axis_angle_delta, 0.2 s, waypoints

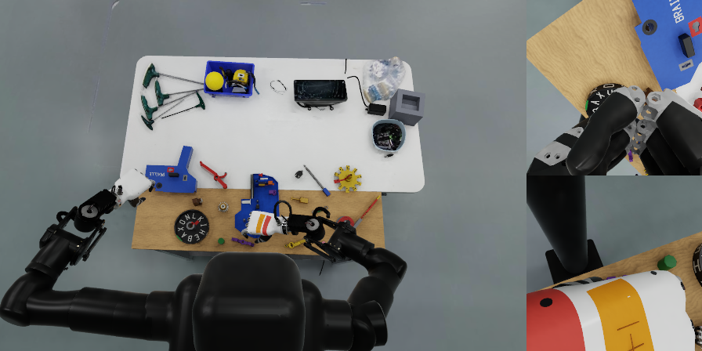R 219 17 77, -54 36 -76, 38 91 16, 26, tips -40 127 184, -44 175 202, -46 125 145, -65 132 133, -87 137 128. L 340 366 185, -10 -19 -98, 87 -49 0, 24, tips 36 108 196, 39 167 208, 41 119 149, 61 124 139, 84 127 136. Camera 79 -25 1306, 29 1 -96, 4 -100 0

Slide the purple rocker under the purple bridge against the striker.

right position: -0.4 0.4 -0.5; rotation: 0.57 0.73 0.38 0.9; gripper: 3.3; thumb: 0.0 0.0 0.0; index: 0.0 0.0 0.0
left position: 0.2 0.5 0.2; rotation: 0.64 0.05 -0.77 0.5; gripper: 3.0; thumb: 0.0 0.1 0.0; index: 0.0 -0.1 0.0; middle: 0.0 0.0 0.0
